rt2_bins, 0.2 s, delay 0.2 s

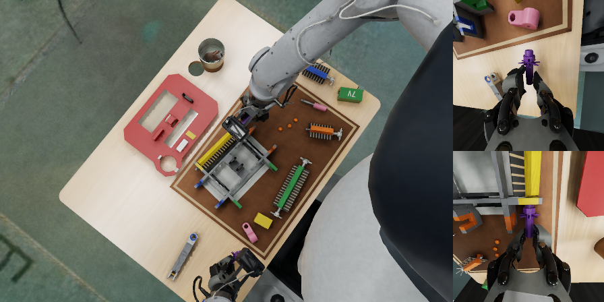R 344 -165 31, 2 26 -96, 99 -13 -2, 14. L 147 201 42, 20 -45 -87, -94 15 -29, 13. Camera 224 105 1109, 10 -14 -98, -80 -60 0

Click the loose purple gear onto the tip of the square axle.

0 128 128 128 128 128 128 255 147 121 130 135 136 128 255
